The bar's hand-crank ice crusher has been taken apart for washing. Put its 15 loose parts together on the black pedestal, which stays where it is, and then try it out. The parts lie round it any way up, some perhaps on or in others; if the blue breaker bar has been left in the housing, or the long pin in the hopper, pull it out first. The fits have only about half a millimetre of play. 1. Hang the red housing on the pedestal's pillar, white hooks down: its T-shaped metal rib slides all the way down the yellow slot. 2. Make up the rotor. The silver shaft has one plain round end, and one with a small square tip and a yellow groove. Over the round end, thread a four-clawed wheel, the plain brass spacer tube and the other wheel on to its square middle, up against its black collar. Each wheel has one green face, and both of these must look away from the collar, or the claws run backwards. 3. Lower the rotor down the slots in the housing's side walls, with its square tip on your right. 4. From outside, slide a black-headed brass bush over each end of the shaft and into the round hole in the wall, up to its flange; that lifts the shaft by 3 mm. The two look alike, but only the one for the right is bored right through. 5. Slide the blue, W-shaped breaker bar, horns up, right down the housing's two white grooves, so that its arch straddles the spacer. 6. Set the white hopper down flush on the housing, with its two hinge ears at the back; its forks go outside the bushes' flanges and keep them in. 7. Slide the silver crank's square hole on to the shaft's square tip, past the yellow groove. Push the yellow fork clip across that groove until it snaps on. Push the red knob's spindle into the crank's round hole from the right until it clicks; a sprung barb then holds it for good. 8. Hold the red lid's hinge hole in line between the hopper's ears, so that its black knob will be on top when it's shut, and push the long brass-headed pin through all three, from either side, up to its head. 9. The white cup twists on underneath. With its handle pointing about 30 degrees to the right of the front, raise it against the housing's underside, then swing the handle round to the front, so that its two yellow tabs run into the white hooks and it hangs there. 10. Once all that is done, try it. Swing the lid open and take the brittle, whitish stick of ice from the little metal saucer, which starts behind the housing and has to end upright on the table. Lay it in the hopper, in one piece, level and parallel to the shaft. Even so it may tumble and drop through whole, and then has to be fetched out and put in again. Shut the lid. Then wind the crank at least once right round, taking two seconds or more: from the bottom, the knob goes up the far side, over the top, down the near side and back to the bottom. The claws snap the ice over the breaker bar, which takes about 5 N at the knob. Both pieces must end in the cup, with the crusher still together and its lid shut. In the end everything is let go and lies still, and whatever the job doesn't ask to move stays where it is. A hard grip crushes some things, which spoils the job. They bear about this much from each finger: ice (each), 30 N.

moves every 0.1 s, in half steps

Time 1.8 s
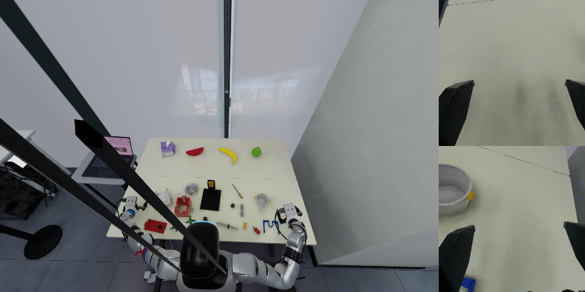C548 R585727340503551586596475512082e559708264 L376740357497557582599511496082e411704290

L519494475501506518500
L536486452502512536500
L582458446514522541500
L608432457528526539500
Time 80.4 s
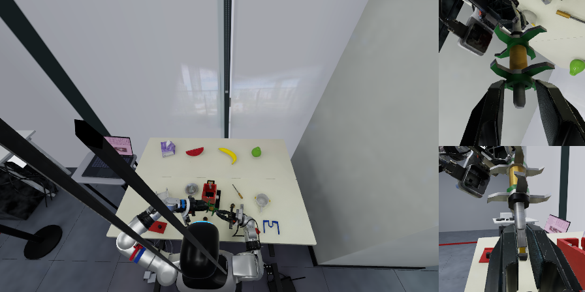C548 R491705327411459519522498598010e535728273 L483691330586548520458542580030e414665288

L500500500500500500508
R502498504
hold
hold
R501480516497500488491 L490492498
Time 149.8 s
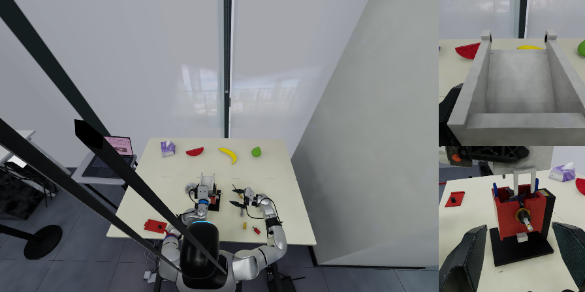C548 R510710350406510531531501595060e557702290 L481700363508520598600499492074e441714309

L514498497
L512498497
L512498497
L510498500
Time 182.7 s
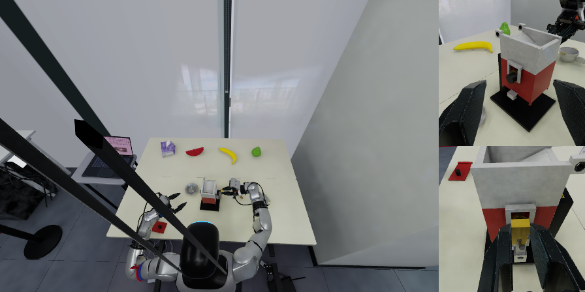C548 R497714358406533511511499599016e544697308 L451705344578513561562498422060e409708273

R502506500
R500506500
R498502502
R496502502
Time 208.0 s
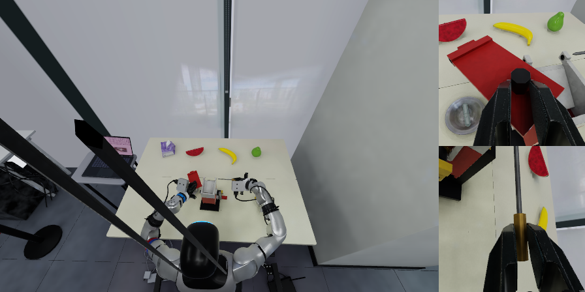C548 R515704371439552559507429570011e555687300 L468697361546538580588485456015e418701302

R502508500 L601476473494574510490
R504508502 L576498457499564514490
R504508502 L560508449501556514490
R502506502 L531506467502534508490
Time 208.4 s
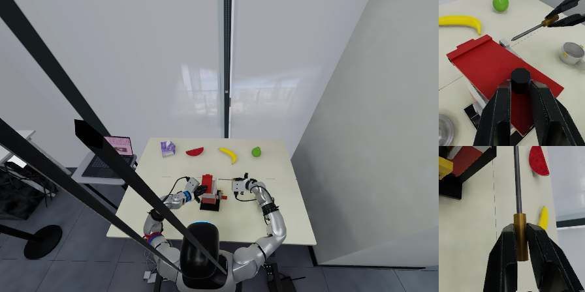C548 R515705371439553559507429570011e555687300 L480698354569545557568490427015e420697307

L517492485502518502490
L508488494500508498490
L506488498
L504486498
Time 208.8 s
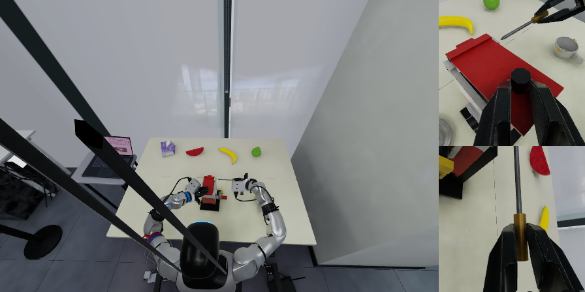C548 R515705371439553559507429570011e555687300 L482699352571546554564491424015e421696307

L504488500
L502486502
L502486502
L502490502
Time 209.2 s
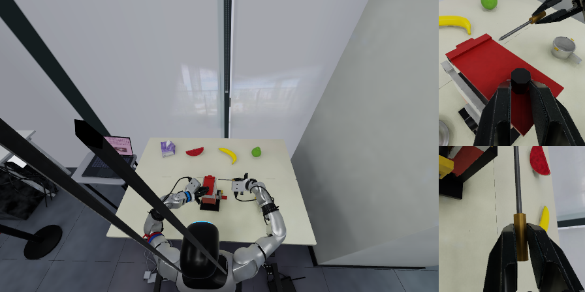C548 R515706371439553559507429570011e555687300 L482698352571546553563490423015e421696307

L500492502
L500494502
hold
hold
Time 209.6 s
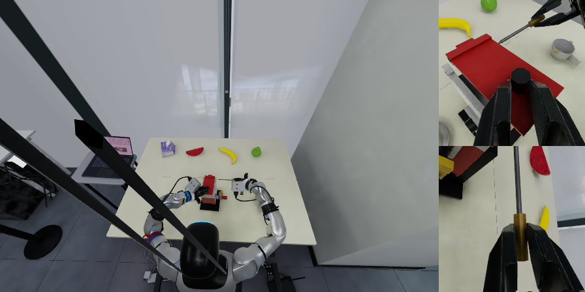C548 R515706371439553559507429570011e555687300 L482697352572545553563490423015e421696307

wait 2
L500500502498500496490
L498500502494502490490
L498504502494502490490
L496510502494500494490
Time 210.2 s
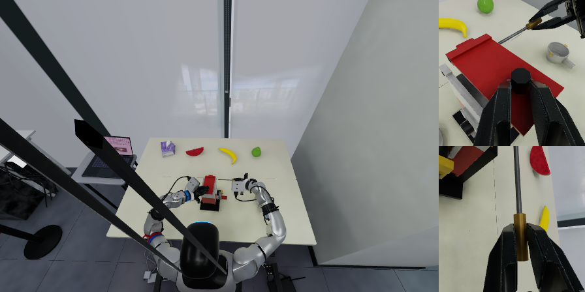C548 R515706371439553559507429570011e555687300 L482697352574543551562485423015e421696307

L496510502
L494508502
L494508502
L494508502500500502490
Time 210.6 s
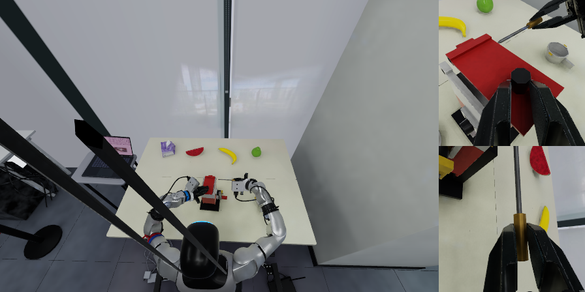C548 R515706371439553559507429570011e555687300 L482698353575542551561484423015e420697306

L496510500500500506490
L498512500500498508490
L500516498500500508490
L500518498500500510490
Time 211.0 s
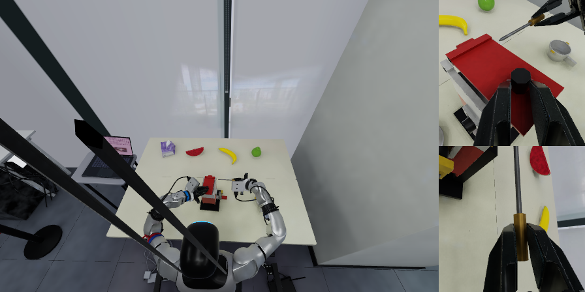C548 R515706371439553559507429570011e555687300 L481699353574544551562486423015e420697306

L502518498500500510490
L502520500498500510490
L502514500500500506490
L500510500
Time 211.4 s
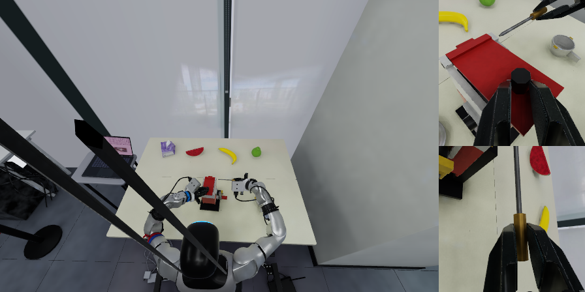C548 R515706371439553559507429570011e555687300 L482700353572546551562488423015e421697307

L500506498
L500506498
L500508498
L500508498
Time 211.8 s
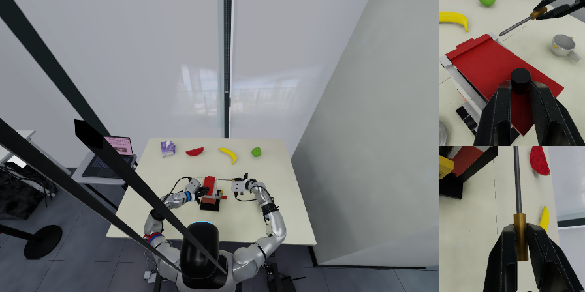C548 R515706371439553559507429570011e555687300 L482701353572546551562488423015e421697307

L500506498
hold
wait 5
R498500496500504500490 L500502500500500502490
R494502494502508500490
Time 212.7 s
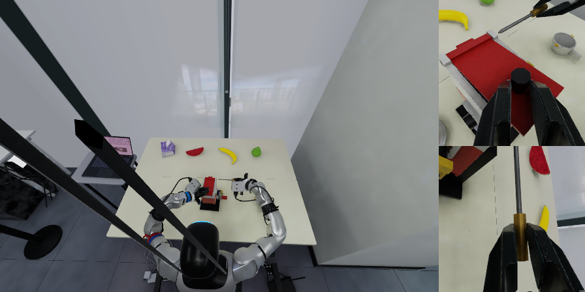C548 R515706371440553560508429570011e555687300 L482701353572547551563489423015e421697307

R492500494
R492498498
R496498500
hold
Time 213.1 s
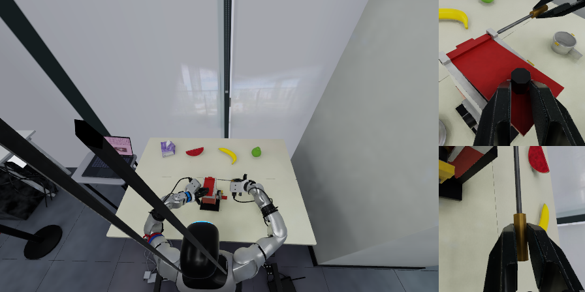C548 R514706370442553562509429570011e556687299 L482702352572548551563489423015e421697307

R498496498
hold
hold
hold
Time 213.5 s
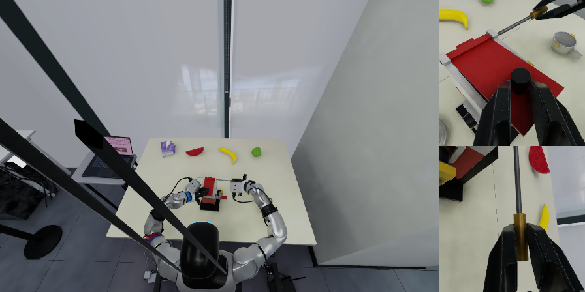C548 R513706370442553562509429569011e556687299 L482701352572548551562489423016e421697307

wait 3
R498498500
R496496500498502498490 L500498502
R494496500
R492500500
R492506498
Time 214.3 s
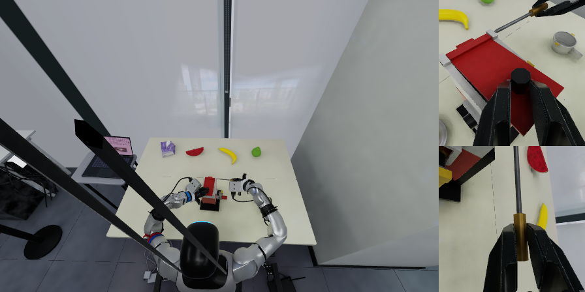C548 R513705370443553562510429570011e556686300 L482701353571548551562489423016e421697307

R490504498
R486504499
R486502501
R486502501
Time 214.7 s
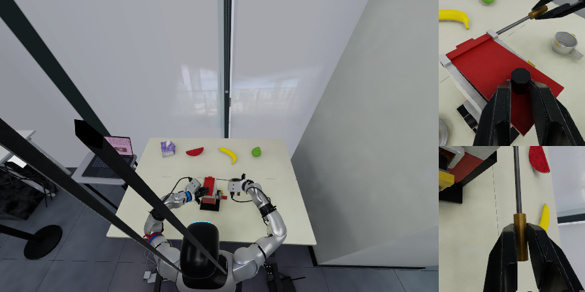C548 R512705370443554562510430570011e555686300 L482701353571548551563489423016e421697307

R486502501
R484500501
R484500501
R482500503
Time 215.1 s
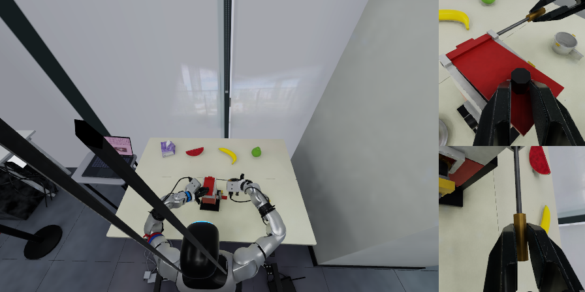C548 R510705370443554562510430571011e555686301 L482701353571548551563489423016e421697307

R480500503
R482498503
R482498501
R480498501
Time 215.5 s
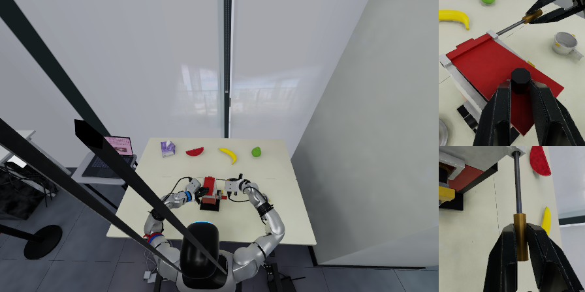C548 R508706371443554562510430571011e554687302 L482701353571548551563489423016e421697307

R478498501
R478498503
R478498503
R478498501
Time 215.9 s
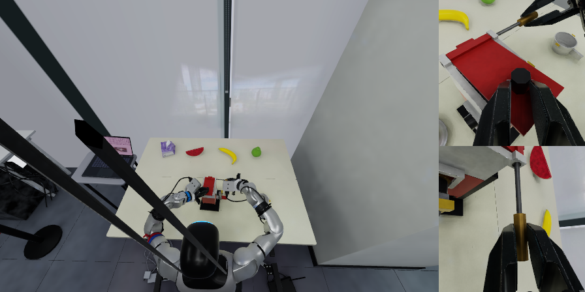C548 R505706371443554562510430571011e553687303 L482701353571548551563489423016e421697307

R480498501
R478498501
R478498503
R478498501
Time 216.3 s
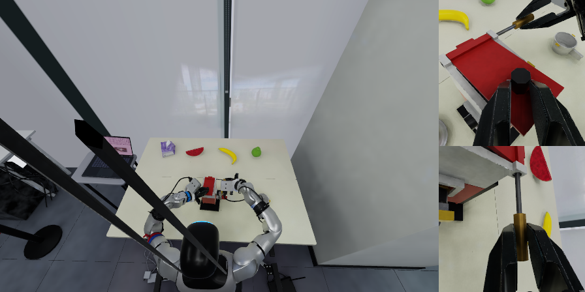C548 R502706371443554562510430571011e551687304 L482701353571548551563489423016e421697307

R478498501
R480498501
R474498501
R470498501
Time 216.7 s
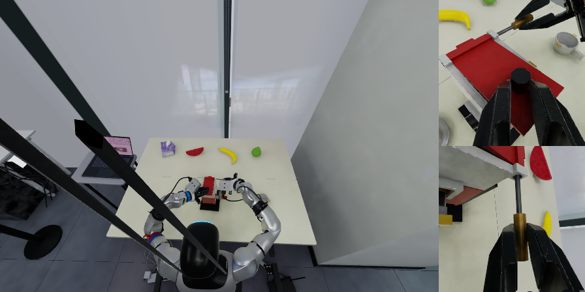C548 R501706372444555562511430571011e551687305 L481701353571548552563490423016e421697307

R500500500500500500490 L500500500
R500500500
hold
hold
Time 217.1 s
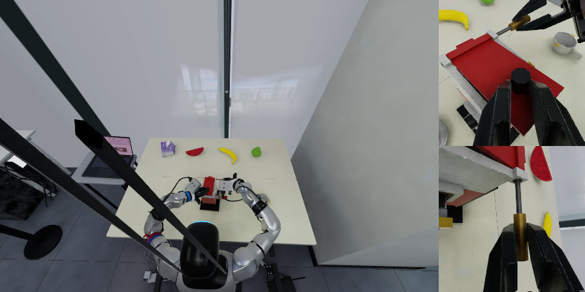C548 R501706372444555562510430571011e550687305 L482701353572548551562489423016e421697307

hold
R496500502
R492498500500498500490
R488498501
R484498501
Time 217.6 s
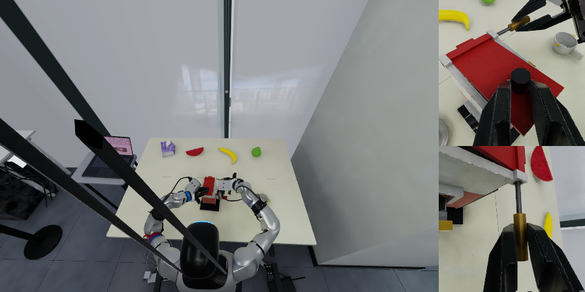C548 R500706372444555562511431571011e550687306 L481701353571548552563489423016e421697307

R480498501
R476498499
R474498499
R474498499
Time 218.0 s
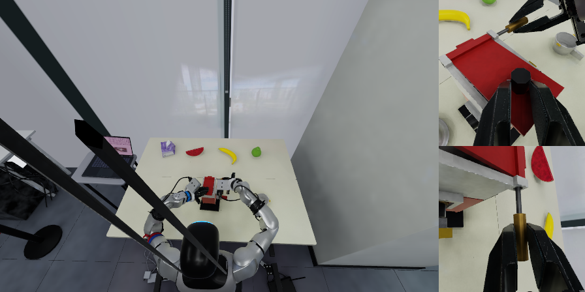C548 R499706373445556562511431572011e549687307 L481701353571548552563490423015e421697307

R500500500500500500490
R500500500
hold
hold
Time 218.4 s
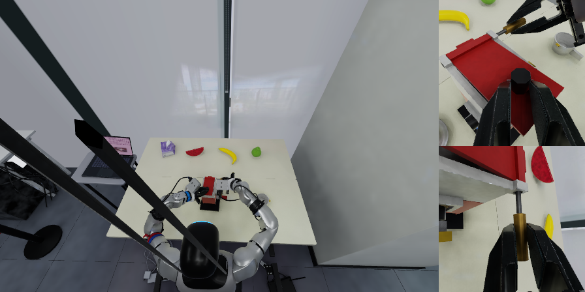C548 R498706373445556562511431572011e548687307 L481701353571547551563489423015e421697307

hold
R498500500500498500507
R494498498
R490498498
R488500499
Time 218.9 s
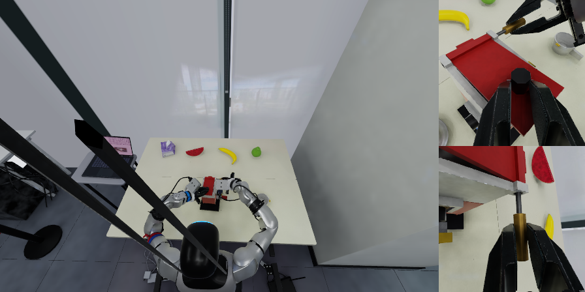C548 R498706373445556562511432572011e548687308 L481701353571547551563489423015e421697307

R486500501
R484498501
R484498499
R482500499
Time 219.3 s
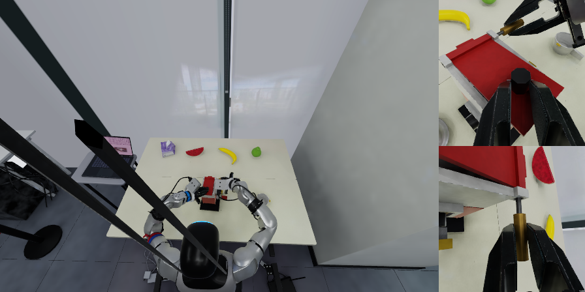C548 R496706373445556562511432572011e547687308 L481701353571548552563490423015e421697307

R480500499
R480500499
R480498499
R480500499
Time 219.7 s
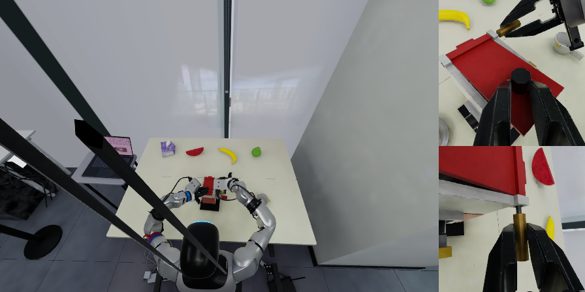C548 R494706373445556562512432572011e546687309 L481701353571548552563490423015e421697307

R484500497
R488500497
R490500496
R492500496
R492500496
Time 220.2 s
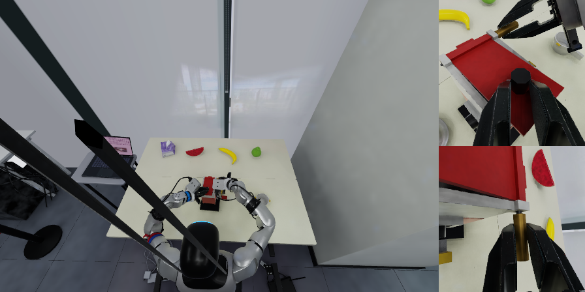C548 R494706373445556562512432572011e546687309 L481701353571548552563489423016e421697307

R492500496
R494500496
R494500498
R494500498
R496500498
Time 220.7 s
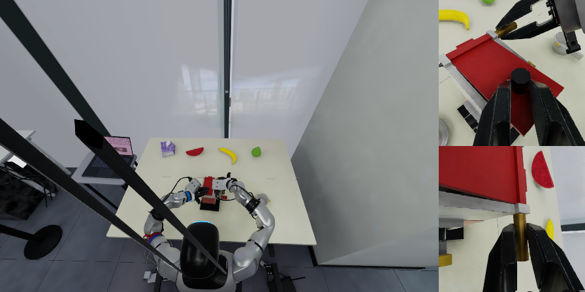C548 R493706373445556562511431572011e545687310 L481701353571548551563489423016e421697307

hold
hold
R498500498500498500514
R498500498500498500513
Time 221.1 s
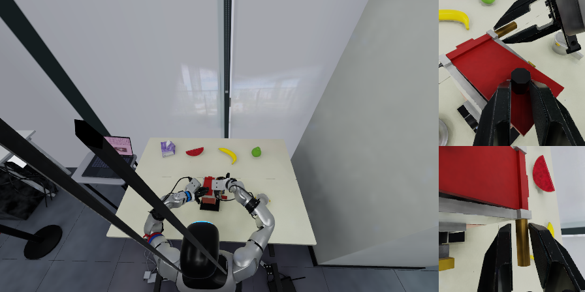C548 R491705372443555561509431572019e545687310 L481701353571548551563489423016e421697307

R506500504500502500508
R512502505
R512502505
R508502504
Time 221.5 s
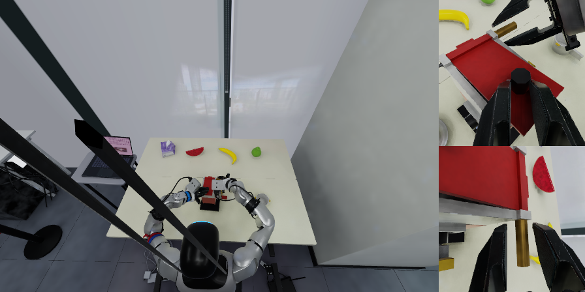C548 R492705372443555561509431572024e545687310 L481701353571548551563489423016e421697307

R506502502 L500504500508498500490
R506502502 L500510498516498499490
L498508498516500499490
L498510500518500499490
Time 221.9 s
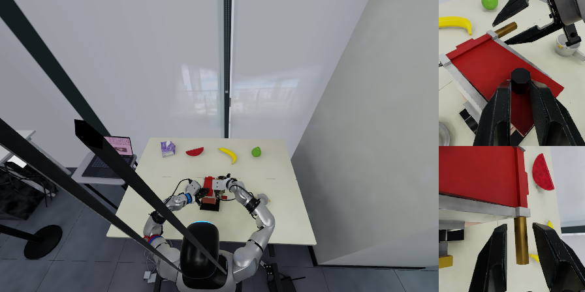C548 R492706373444556561510431572024e545687310 L482703353572543555563494422016e420700305

L498512500520500499490
L498510500518500499490
L498504500510500502490
hold
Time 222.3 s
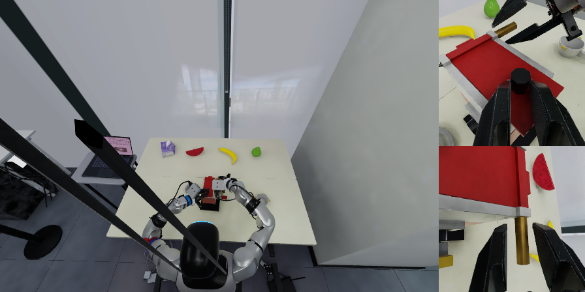C548 R492706373444556561510431572024e546687310 L482704353572538558562500422016e419703302

hold
hold
L498500502502500500514
L498500502500500500513
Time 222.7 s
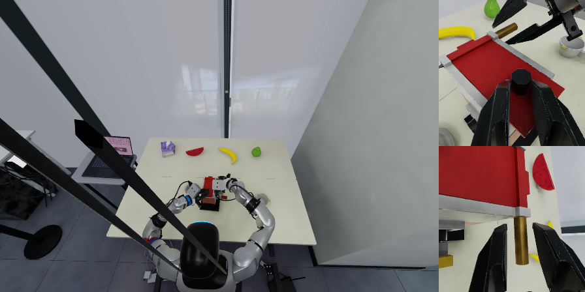C548 R492706373444556561510431572024e546687310 L482704353572537558563501422022e418703302

L498500500500500500511
L500504498
hold
hold
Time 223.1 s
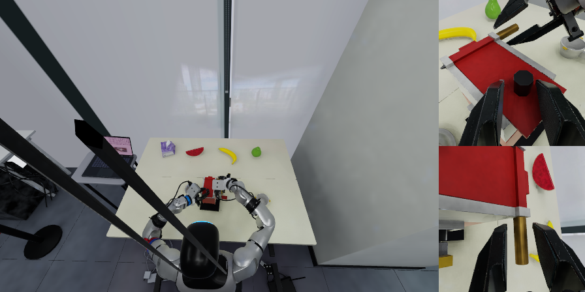C548 R493706373444556561510431572024e546687309 L482704353572537558563501422028e418703302

hold
R508488492 L488496491
R515478483 L477486483
R525466467 L465472470
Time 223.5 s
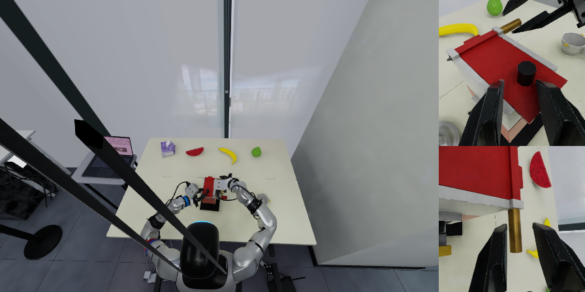C548 R495703371445555562510430571024e548686308 L478704351571539559563501423028e416702299

R526458457 L460462460
R538488456498508508509 L440468463504502496531
R544522458499518516509 L429476471506502492531
R558546459499536530505 L413508478510502490518
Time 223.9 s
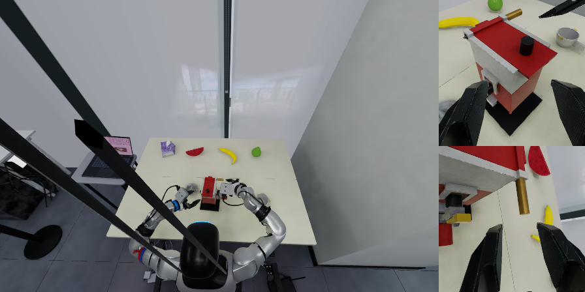C548 R505704365448553567521432571032e556686299 L467703345572539557563496422057e409700288

R564544459502548540500 L405532484514500489500
R566542457504556544500 L415562490518500493500
R568538459506558546500 L430578497520500495500
R570536461506560546500 L454586500516500499500
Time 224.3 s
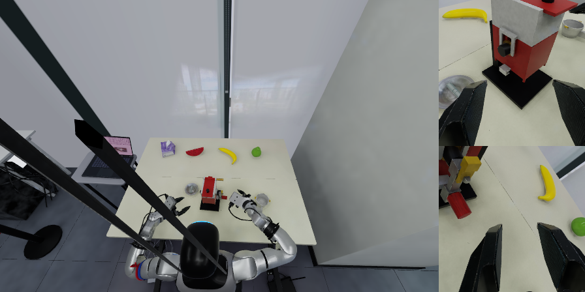C548 R520716357463543583561444556032e562693283 L453716342574531559564496423059e408708273

R572534465508560548500e506548416 L472590499510500504500
R573534467510560546500e496556418 L490558496504502504500
R577536467510562546500 L496528496
R578538464508560542500 L502508496
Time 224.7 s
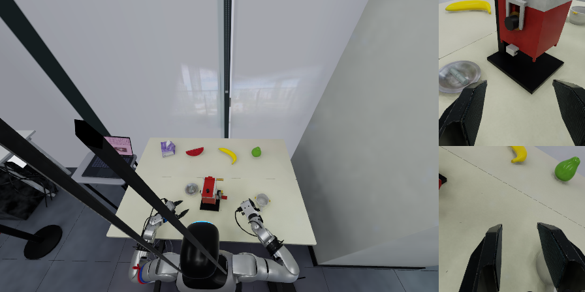C548 R534725349488534593590465525032e562702268 L450725343574530560564499423059e411712270

R578546462506560544500 L502504496
R580552460504562544500 L502502496
R580558458502562546500
R572556459502548536500
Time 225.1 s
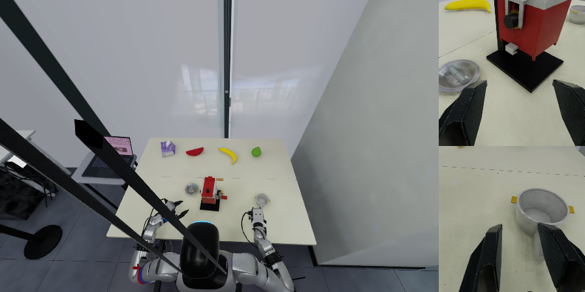C548 R550735343516532593599490487032e557710257 L450726342574530560563499423059e411712270

R566552461499536528500
R537532474499518516500
R511516487498506508500
R494508494
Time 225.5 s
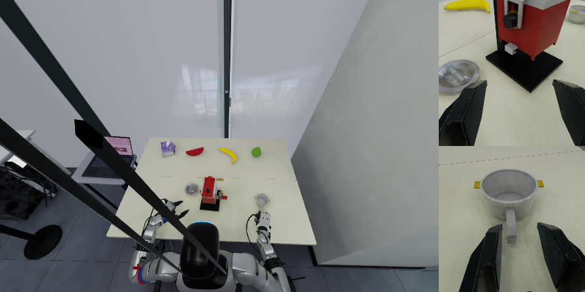C548 R558739339525533591597498474032e554712254 L450726342574530560563499423059e411712270

R492510492
R490508492
R490508494
R490506494
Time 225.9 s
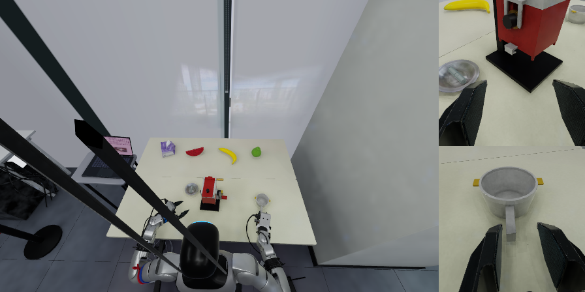C548 R558740339525534591597499474032e554712253 L450726342574530560563499423059e411712270

R490504496
R494504496
hold
hold
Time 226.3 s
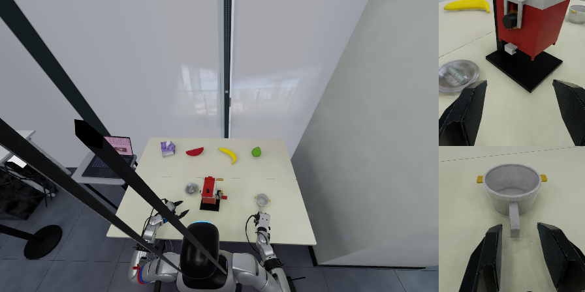C548 R557740338524534591597499475032e554712254 L450726342574530560563499422059e411712270

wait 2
R501512514
R501522528502502502500
R506528536
R507526532
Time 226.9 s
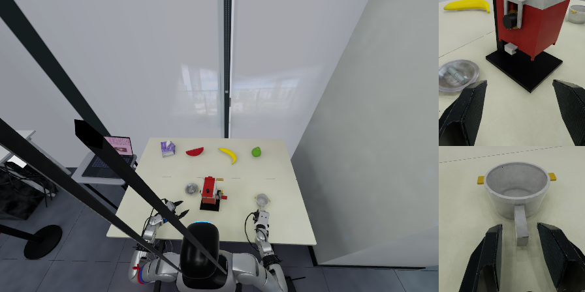C548 R556744343524534591597502474032e552715257 L450726342574530560563499422059e411712270

R509520528
R509516526
R509510520
R507506514
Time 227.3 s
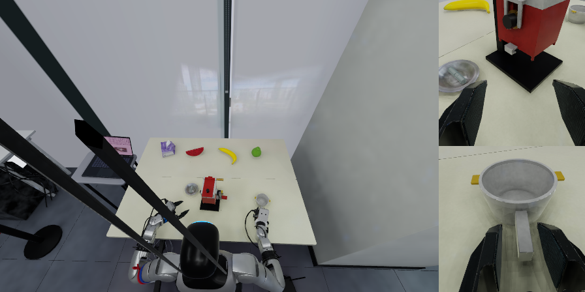C548 R558746347524534591597501474032e552717261 L450726342574530560563499422059e411712270

R504502506
R502498504
R500496504502500498468
R500496504502500498468
